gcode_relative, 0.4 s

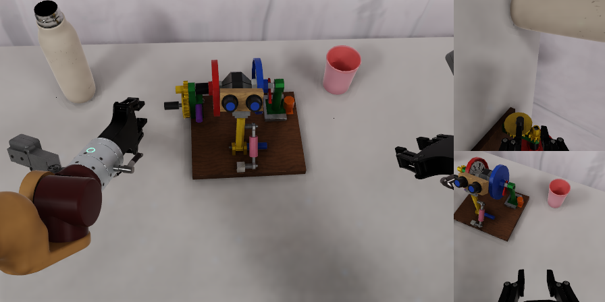R 500 -234 200, 62 26 -74, 39 -92 0, 29. L 654 160 101, 84 -26 -47, 49 1 87, 25. Camera 172 42 774, 51 -3 -86, -6 -100 0

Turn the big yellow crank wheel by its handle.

T1 G91 G1 X0.0 Y0.0 Z0.0 A0.0 B0.0 C0.0 S29.3
T2 G91 G1 X-1.0 Y8.7 Z4.2 A0.0 B0.0 C0.0 S25.7
